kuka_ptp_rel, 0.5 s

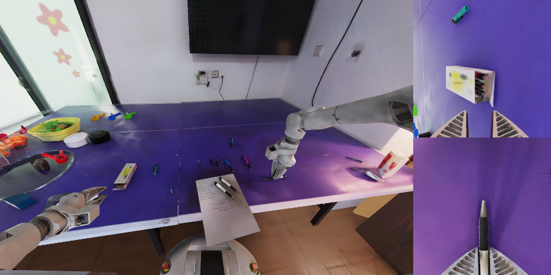R joints 30 -46 -135 -72 26 -4 56, 413 -346 18, 0 4 -100, 98 18 0, 9. L joints 144 52 -36 -124 29 10 -5, 271 478 69, 85 3 -53, -53 -2 -85, 26. Base. Camera -113 27 610, 84 0 -55, 0 -100 1

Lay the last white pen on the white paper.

R: PTP_REL {A1 1.09, A2 -0.36, A3 -0.11, A4 -1.06, A5 0.00, A6 -0.28, A7 0.51}
R: GRIP(0.0)
L: GRIP(28.0)
